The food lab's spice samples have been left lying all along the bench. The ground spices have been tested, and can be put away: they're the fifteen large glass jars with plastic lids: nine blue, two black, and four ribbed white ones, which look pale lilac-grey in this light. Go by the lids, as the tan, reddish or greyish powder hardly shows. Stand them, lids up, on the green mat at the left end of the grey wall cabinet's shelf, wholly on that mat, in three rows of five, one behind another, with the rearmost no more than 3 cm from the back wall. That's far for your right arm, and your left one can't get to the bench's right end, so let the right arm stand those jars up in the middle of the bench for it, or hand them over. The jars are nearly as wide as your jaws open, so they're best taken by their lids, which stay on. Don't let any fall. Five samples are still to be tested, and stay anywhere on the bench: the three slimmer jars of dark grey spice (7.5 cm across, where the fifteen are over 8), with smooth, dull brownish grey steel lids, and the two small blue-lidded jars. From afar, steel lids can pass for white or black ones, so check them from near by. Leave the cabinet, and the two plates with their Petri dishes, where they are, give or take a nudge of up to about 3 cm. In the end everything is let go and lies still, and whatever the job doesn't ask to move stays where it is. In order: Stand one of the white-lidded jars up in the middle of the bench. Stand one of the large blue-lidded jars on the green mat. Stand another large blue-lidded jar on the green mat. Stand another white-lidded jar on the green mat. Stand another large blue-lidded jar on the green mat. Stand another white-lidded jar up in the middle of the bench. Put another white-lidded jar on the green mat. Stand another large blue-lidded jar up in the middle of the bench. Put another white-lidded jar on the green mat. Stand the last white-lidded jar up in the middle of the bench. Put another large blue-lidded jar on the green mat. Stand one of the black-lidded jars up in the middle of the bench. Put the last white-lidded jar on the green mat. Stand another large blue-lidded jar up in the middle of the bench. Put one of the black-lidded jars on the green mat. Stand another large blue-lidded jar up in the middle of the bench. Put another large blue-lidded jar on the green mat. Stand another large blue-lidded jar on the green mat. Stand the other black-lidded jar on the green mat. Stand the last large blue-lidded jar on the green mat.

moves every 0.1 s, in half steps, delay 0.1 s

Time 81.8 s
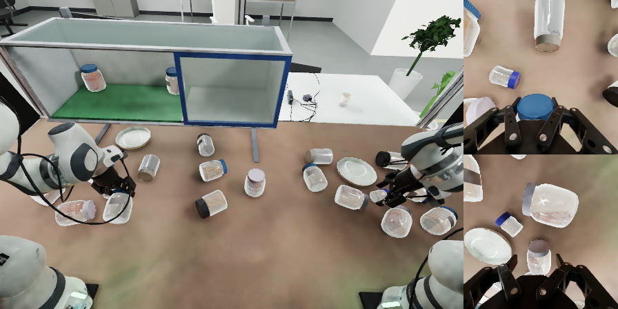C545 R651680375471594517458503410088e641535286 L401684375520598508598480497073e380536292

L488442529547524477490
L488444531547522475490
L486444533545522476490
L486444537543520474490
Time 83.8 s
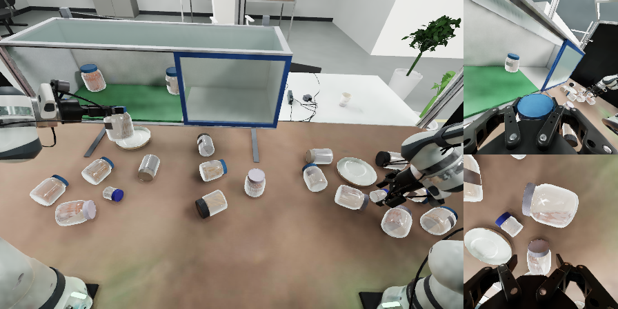C545 R651680375471594517458503410088e641535286 L408607418575527560566467432073e358539273

L498464616524482501490
L495492624522482503490
L497508630520484503490
L497518626518486503490
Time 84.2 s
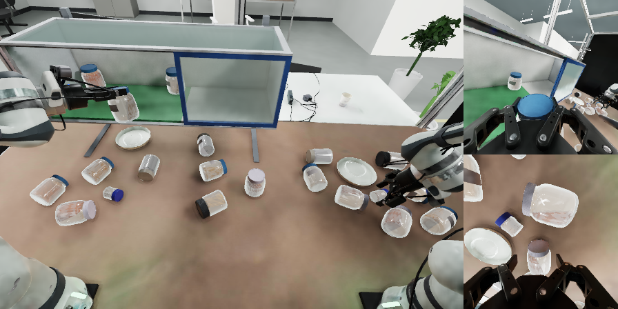C545 R651680375471594517458503410088e641535286 L410599431573516567568475431073e361538281

L495528628516486505490
L495532630516486507490
L495534632516484507490
L496534610512486507490
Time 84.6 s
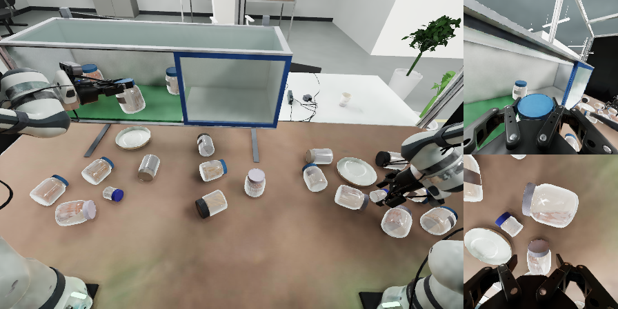C545 R651680375471594517458503410088e641535286 L410599445570508570571482432073e369536295

L498536610509486510490
L498534612507484510490
L497532620509482510490
L498532602507484510490
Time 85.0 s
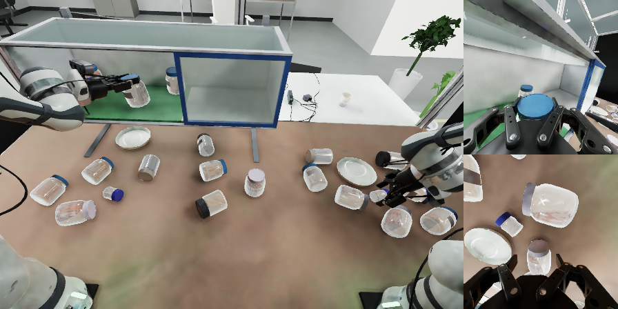C545 R651680375471594517458503410088e641535286 L411600457567506574574487434073e376538306

L500536606503484512490
L500540610501482512490
L501538620501480514490
L500540600499482512490
